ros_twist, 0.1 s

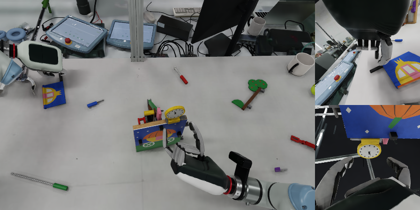R 446 -121 246, 85 19 50, -20 98 -3, 73, tips 32 90 211, 32 176 208, 11 102 144, -14 105 142, -31 108 141. L 826 389 51, 25 7 -96, 28 -96 1, 23, tips -28 101 209, -31 138 211, -15 98 148, 10 103 143, 26 109 141. Camera 189 -13 804, 52 -6 -85, -5 -100 4

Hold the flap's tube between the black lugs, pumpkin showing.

right_twist: {linear: {x: 0.000, y: 0.000, z: 0.000}, angular: {x: 0.00, y: 0.00, z: 0.00}}
right_gripper: {position: 0.079}
right_thumb: {thumb_x: 0.000, thumb_y: 0.000, thumb_z: 0.000}
right_index: {index_x: 0.000, index_y: 0.000, index_z: 0.000}
right_middle: {middle_x: 0.000, middle_y: 0.000, middle_z: 0.000}
right_ring: {ring_x: 0.000, ring_y: 0.000, ring_z: 0.000}
right_little: {little_x: 0.000, little_y: 0.000, little_z: 0.000}
left_twist: {linear: {x: 0.013, y: 0.006, z: -0.051}, angular: {x: 0.04, y: 0.05, z: -0.04}}
left_gripper: {position: 0.030}
left_thumb: {thumb_x: 0.000, thumb_y: 0.000, thumb_z: 0.000}
left_index: {index_x: 0.000, index_y: 0.000, index_z: 0.000}
left_middle: {middle_x: 0.000, middle_y: 0.000, middle_z: 0.000}
left_ring: {ring_x: 0.000, ring_y: 0.000, ring_z: 0.000}
left_little: {little_x: 0.000, little_y: 0.000, little_z: 0.000}
